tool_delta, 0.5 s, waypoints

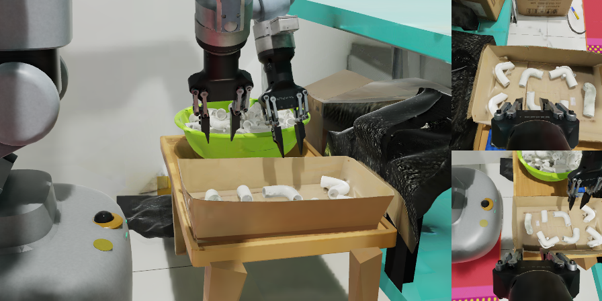R -9 283 870, -2 91 41, 99 -4 14, 35. L 125 366 1038, 16 93 -34, -96 7 -26, 34. Camera 477, 0 33 94, 100 0 0

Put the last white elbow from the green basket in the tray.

R500500500500500500501 L517498448500500500501
